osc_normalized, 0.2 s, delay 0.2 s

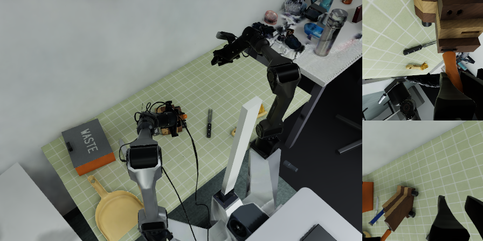R 371 -343 232, 50 29 -82, -23 -87 -45, 33. L 267 -50 166, 6 -80 -59, 73 -37 58, 22. Camera -321 443 1147, 47 -39 -79, -64 -77 0

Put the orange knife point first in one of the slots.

[0.000, 0.000, 0.000, 0.000, 0.000, 0.000, 0.34, -0.003, 0.003, 0.000, 0.001, -0.001, 0.007, 0.33]
